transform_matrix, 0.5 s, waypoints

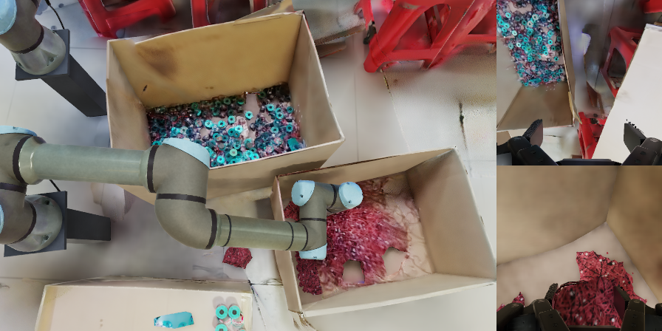R 781 -302 75, -34 -4 -94, 37 91 -17, 63. L 377 318 825, 49 -2 -87, 3 100 0, 88. Camera 571 -405 1304, 3 25 -97, 99 -12 0
right matrix: -0.864 0.374 -0.337 0.781 0.410 0.911 -0.042 -0.302 0.291 -0.174 -0.941 0.075; gripper: 0.063
left matrix: -0.874 0.027 0.485 0.377 0.022 1.000 -0.017 0.318 -0.486 -0.004 -0.874 0.825; gripper: 0.088

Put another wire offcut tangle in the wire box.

right matrix: -0.864 0.373 -0.338 0.782 0.410 0.911 -0.043 -0.303 0.292 -0.176 -0.940 0.075; gripper: 0.088
